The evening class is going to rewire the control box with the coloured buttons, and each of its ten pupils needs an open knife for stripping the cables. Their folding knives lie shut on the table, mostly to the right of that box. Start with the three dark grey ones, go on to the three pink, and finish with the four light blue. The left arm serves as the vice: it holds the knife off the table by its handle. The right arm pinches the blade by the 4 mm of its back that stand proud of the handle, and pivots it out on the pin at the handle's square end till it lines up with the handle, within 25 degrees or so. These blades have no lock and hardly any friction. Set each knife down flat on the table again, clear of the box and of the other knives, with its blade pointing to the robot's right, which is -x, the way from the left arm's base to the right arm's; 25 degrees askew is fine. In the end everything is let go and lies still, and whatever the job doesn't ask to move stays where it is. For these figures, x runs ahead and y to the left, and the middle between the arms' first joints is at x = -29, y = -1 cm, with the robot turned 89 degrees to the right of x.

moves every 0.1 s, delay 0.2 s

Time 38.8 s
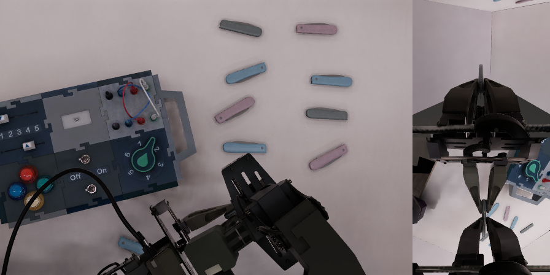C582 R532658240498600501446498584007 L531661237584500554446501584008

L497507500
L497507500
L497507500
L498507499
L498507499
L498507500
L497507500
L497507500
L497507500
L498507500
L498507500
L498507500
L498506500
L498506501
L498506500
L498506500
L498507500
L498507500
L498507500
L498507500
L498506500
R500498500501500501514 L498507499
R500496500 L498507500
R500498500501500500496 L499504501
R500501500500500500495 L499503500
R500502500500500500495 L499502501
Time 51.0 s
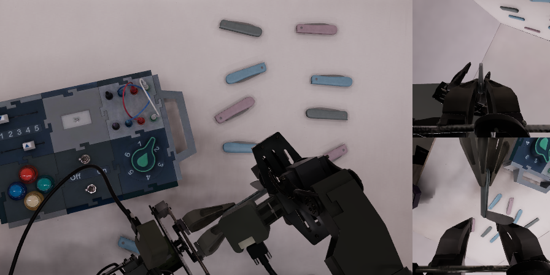C582 R542661247499600500446500584046 L531663237585502553453551572008

R488501495500500500500 L500500501472500484493
R491504496499500499500 L500500501475500486493
R492505496 L500500501479500488493
R494505497498500499500 L500500501486500491493
R496506498 L500500501482500489493
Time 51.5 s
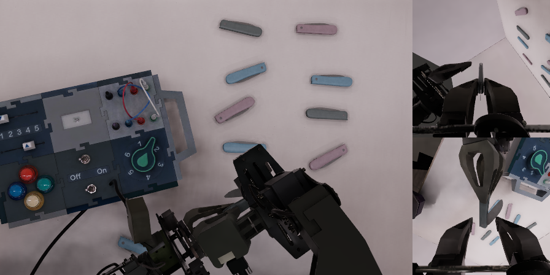C582 R537661243499600499446500584046 L531663237585501553474588539008

R497507499498500499500 L499500501475500486493
R497508499498501499500 L500501500470500483493
R497506499 L500501501477500487493
R498504499 L500500501489500494493
R499502499 L500500501497500499493
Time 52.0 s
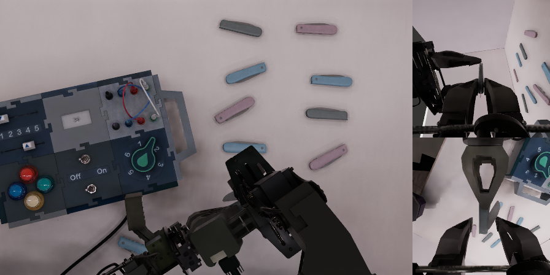C582 R535663242501600497446503584046 L531662237585501552497600505008

hold
hold
hold
hold
hold
